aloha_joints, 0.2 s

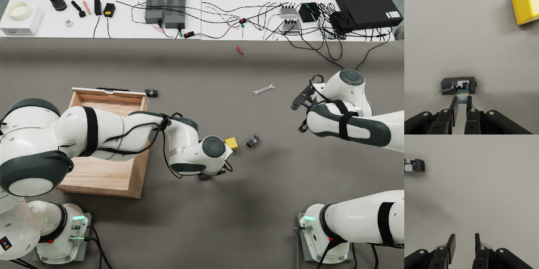R joints 13 -16 -4 -159 -2 142 -33, 371 -460 152, 0 0 -100, 72 -70 0, 31. L joints -50 31 -23 -113 19 140 -86, 186 -53 71, 0 1 -100, 1 -100 -1, 17. Camera -54 -17 1074, 39 -1 -92, 0 -100 1
[-0.865, 0.539, -0.404, -1.976, 0.334, 2.439, -1.498, 0.19, 0.227, -0.287, -0.067, -2.773, -0.041, 2.487, -0.584, 0.35]

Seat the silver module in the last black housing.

[-0.847, 0.510, -0.411, -2.046, 0.326, 2.493, -1.501, 0.00, 0.227, -0.287, -0.067, -2.773, -0.041, 2.487, -0.584, 0.35]
